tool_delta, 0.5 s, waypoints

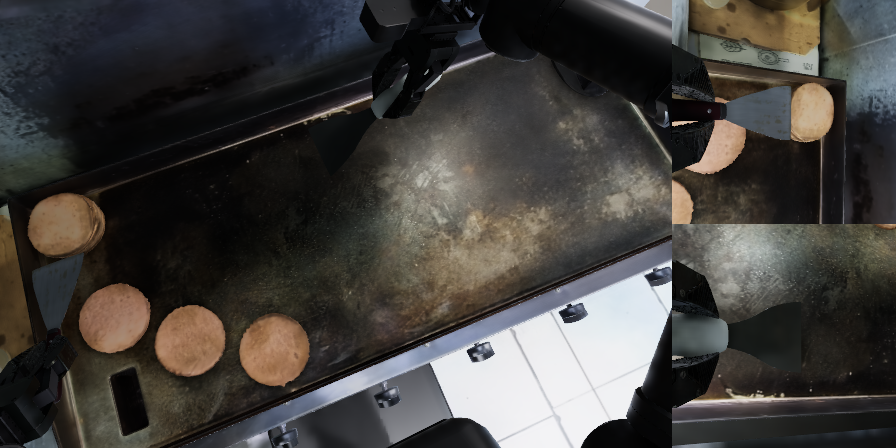R 80 667 413, -34 93 -16, -42 0 91, 31. L -405 664 23, -22 78 58, 93 0 36, 19. Camera 805, 0 96 29, 100 0 0

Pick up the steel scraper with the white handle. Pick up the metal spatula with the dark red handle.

R495497513500507499469 L501522520493504507481
